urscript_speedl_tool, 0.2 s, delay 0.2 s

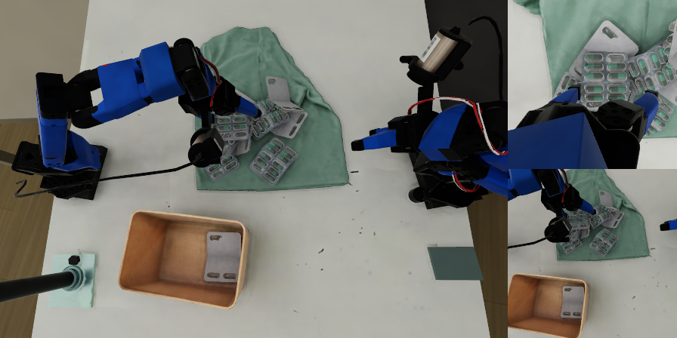R 151 426 154, -51 82 25, 85 43 32, 114. L -84 436 196, 1 100 1, 100 -1 2, 69. Camera 498, -7 97 24, 100 7 0

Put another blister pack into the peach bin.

speedl(in_tool([0.000, 0.000, 0.000, 0.00, 0.00, 0.00]), a=5) # right
rq_move(0) # right
speedl(in_tool([-0.004, 0.019, 0.001, 0.15, -0.04, 0.00]), a=5) # left
rq_move(119) # left
